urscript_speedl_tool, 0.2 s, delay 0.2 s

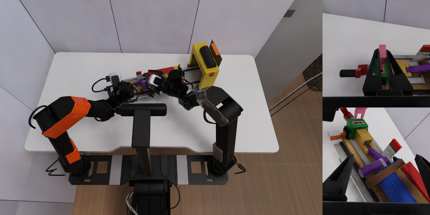R -56 760 532, -82 28 50, 37 -39 84, 97. L -184 745 530, -22 29 93, 97 -3 23, 10. Camera 896, 2 89 46, 100 -2 0

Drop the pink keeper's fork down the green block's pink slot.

speedl(in_tool([0.000, 0.000, 0.000, 0.00, 0.00, 0.00]), a=5) # right
rq_move(0) # right
speedl(in_tool([-0.001, 0.002, 0.001, -0.01, 0.00, 0.01]), a=5) # left
rq_move(255) # left
